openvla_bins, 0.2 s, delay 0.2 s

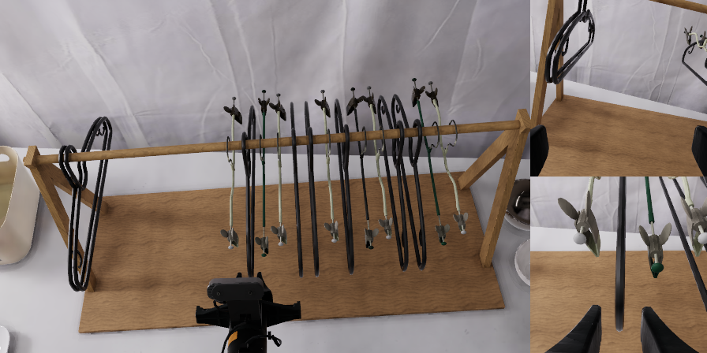R -26 177 887, 0 -51 86, 100 -5 -3, 27. L -235 307 835, -4 -80 60, 96 -19 -20, 100. Camera 1075, -8 -56 -83

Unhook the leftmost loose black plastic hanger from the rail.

128 127 130 127 129 128 43 128 128 128 128 128 128 255
